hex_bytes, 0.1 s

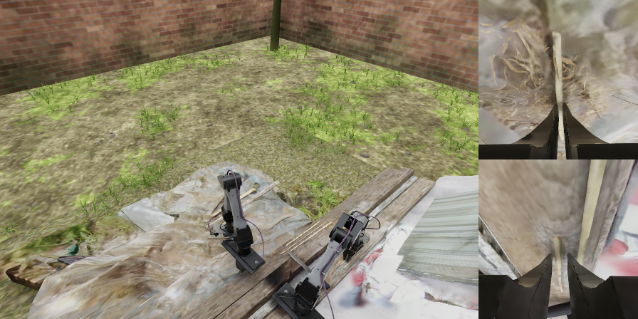R 565 1272 775, 5 97 -24, 57 -22 -79, 16. L -11 1371 984, 0 100 10, -12 -10 99, 4. Camera 1310, 0 62 78, 100 0 0

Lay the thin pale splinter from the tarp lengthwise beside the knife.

83E7F670681E865808CFF80B83D7747C97FA800FFF
